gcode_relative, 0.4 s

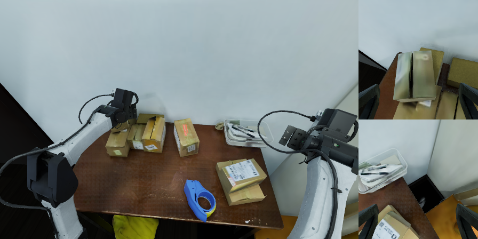R 313 -479 327, 61 -40 -68, -54 -84 1, 97. L 521 253 235, 72 41 -57, 37 -91 -19, 97. Camera -51 -66 791, 69 3 -72, 6 -100 1

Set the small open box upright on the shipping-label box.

T1 G91 G1 X0.0 Y0.0 Z0.0 A0.0 B0.0 C0.0 S97.9
T2 G91 G1 X7.9 Y6.8 Z-9.9 A-0.2 B0.2 C0.0 S98.2
